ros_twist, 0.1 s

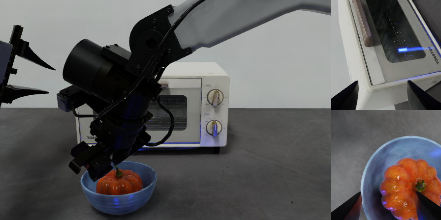R 159 119 95, 44 32 -84, 79 -58 20, 47. L 326 258 210, 56 -74 -38, -24 29 -93, 45. Camera -343 30 339, 96 -2 -28, -2 -100 0

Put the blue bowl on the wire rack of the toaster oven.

right_twist: {linear: {x: -0.057, y: 0.053, z: -0.013}, angular: {x: 0.29, y: -0.50, z: -0.23}}
right_gripper: {position: 0.028}
left_twist: {linear: {x: 0.000, y: 0.000, z: 0.000}, angular: {x: 0.00, y: 0.00, z: 0.00}}
left_gripper: {position: 0.045}
